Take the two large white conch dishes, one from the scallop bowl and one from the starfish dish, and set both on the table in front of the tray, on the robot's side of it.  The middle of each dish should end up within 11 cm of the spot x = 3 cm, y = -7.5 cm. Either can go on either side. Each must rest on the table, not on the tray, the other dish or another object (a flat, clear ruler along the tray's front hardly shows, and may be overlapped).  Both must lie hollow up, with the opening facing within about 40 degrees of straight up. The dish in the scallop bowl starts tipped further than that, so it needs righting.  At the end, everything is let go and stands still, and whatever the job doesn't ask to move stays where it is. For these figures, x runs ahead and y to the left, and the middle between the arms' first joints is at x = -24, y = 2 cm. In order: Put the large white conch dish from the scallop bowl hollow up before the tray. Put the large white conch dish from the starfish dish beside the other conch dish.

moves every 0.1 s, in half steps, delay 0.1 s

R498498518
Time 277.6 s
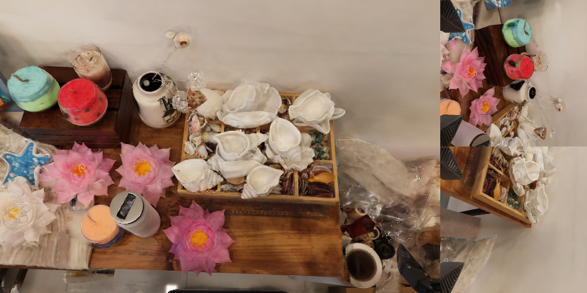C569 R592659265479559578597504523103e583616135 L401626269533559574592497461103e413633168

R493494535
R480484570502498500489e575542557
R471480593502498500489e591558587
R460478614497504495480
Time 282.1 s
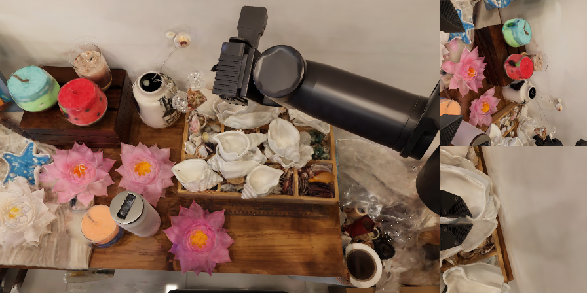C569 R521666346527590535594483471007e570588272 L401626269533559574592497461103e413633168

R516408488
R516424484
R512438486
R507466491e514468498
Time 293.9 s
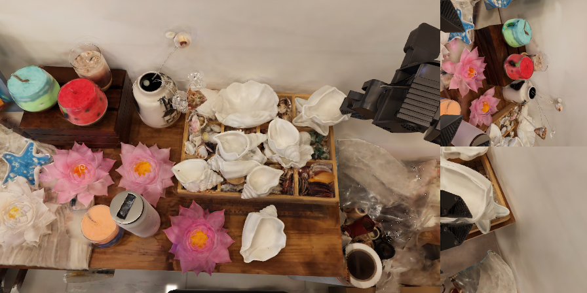C569 R569658329497591541591519464007e628583239 L401626269533559574592497461103e413633168

R496506370517484496494
R490518357517484496494e546512387
R486524357515484496494e535508390
R484536356513484496494
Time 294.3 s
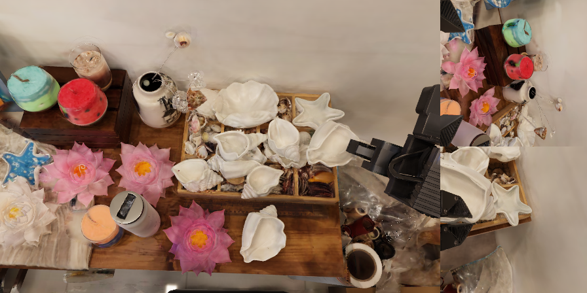C569 R569658305496584554595520477007e638583219 L401626269533559574592497461103e413633168

R483542358513484496494
R483562358510484497494
R483576360510486497494
R487590379506488497494
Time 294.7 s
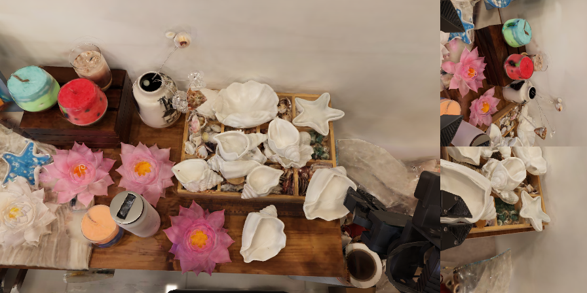C569 R566663282492575566598518492007e641583202 L401626269533559574592497461103e413633168

R486598397502488498494
R493592434498494500494
R496584455494498501494
R497558481
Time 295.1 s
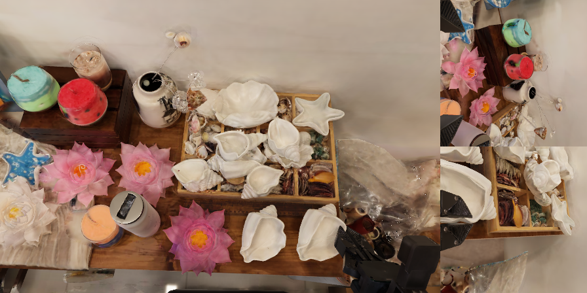C569 R564679267489572569599517498007e640589201 L401626269533559574592497461103e413633168

R496546487
R497528494
R497518494
R497508495498500500524
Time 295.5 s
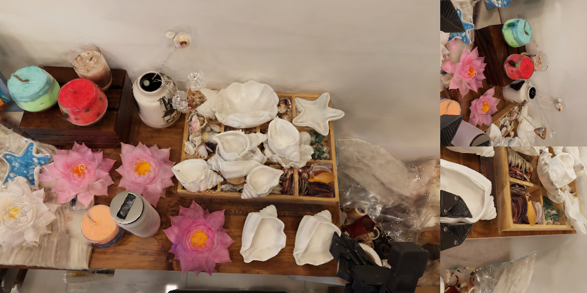C569 R564686266489572568599517498007e639593204 L401626269533559574592497461103e413633168

R497502495498500500524
R499502496498500500521
R499502496500500500508
R501502496
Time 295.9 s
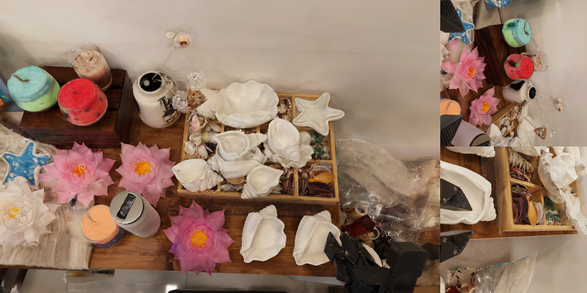C569 R564686266489572568598517498028e639594205 L401626269533559574592497461103e413633168

R501506494
R501508494
R501508494
R499506494
R499506494
R499506494
R499506494
R499506494
R499506494
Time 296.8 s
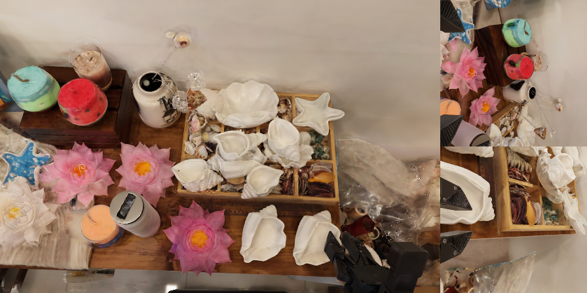C569 R564686266489572569598517498029e639594205 L401626269533559574592497461103e413633168

R501504496
Re501500490
hold
R503502496
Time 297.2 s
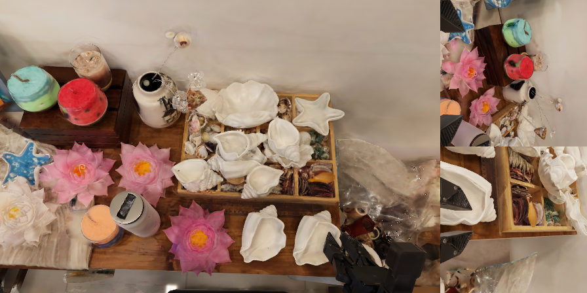C569 R563687266489572568599517498029e639594204 L401626269533559574592497461103e413633168

hold
R504488499500500500509
R506476499500500500509
R509454495500500500507
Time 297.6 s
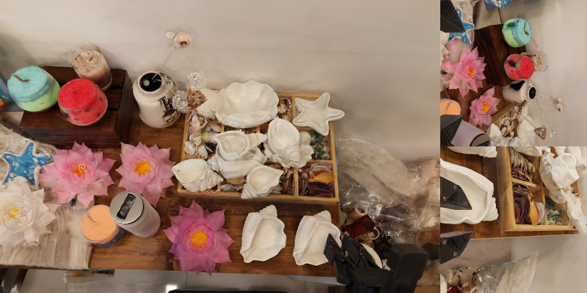C569 R564686265489573568599517498033e640593202 L401626269533559574592497461103e413633168

R509438495
R511432493
R513432494
R511446495
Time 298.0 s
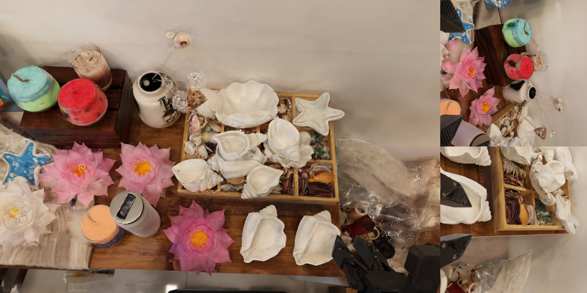C569 R565675263488573567599517499037e641584197 L401626269533559574592497461103e413633168

R508460499
R504478503
R502490502
R500496502
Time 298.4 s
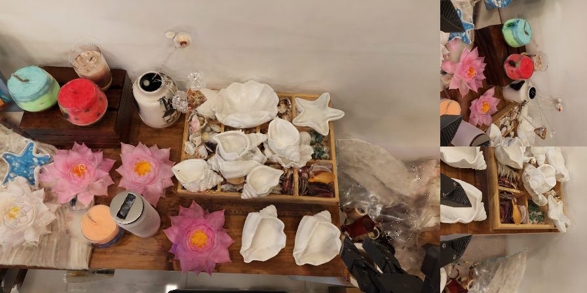C569 R567669262489573567599517498038e641577192 L401626269533559574592497461103e413633168

R500496502
hold
hold
hold
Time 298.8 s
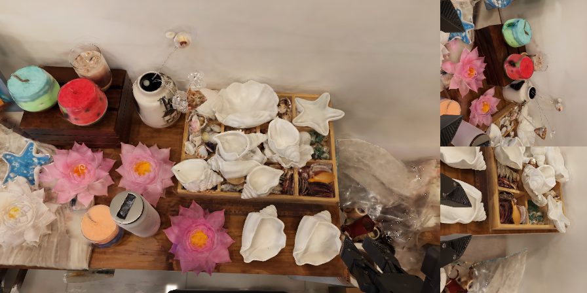C569 R567669262489573568599517498038e641577192 L401626269533559574592497461103e413633168

hold
hold
hold
hold
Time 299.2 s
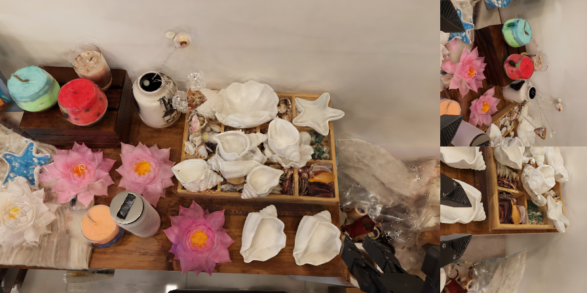C569 R567669262489573568599517498038e641577192 L401626269533559574592497461103e413633168

hold
hold
hold
hold
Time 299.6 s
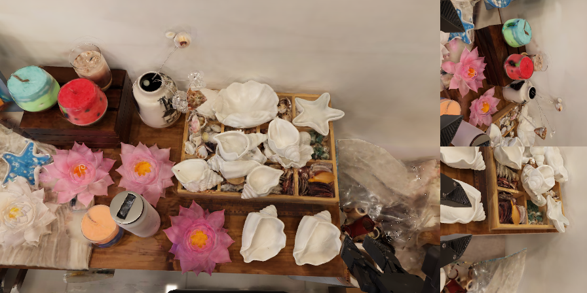C569 R567669262489573568599517498038e641577192 L401626269533559574592497461103e413633168

done
